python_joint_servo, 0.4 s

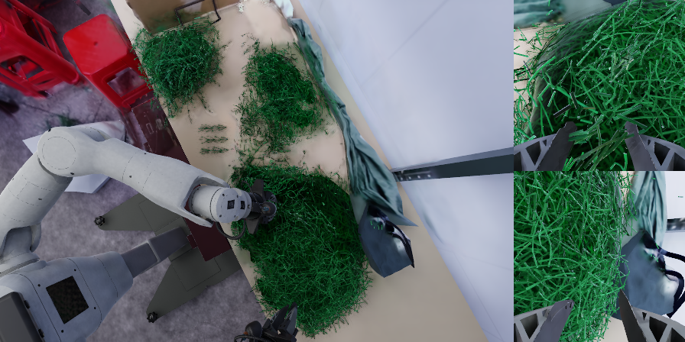R joints -16 5 17 -117 7 13 40, 481 -336 262, 73 18 -66, 67 1 75, 36. L joints -10 -73 13 -75 -122 42 24, 588 -76 229, 47 -37 -80, -61 -79 0, 38. Camera 565 -10 1029, 4 7 -100, 86 -51 0
right.servo_j([-0.283, 0.083, 0.298, -2.036, 0.122, 0.225, 0.698])
right.gripper.move(0.036)
left.servo_j([-0.172, -1.273, 0.234, -1.304, -2.125, 0.741, 0.420])
left.gripper.move(0.038)

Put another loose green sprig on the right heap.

right.gripper.move(0.037)
left.servo_j([-0.162, -1.414, 0.243, -1.246, -2.171, 0.709, 0.461])
left.gripper.move(0.000)
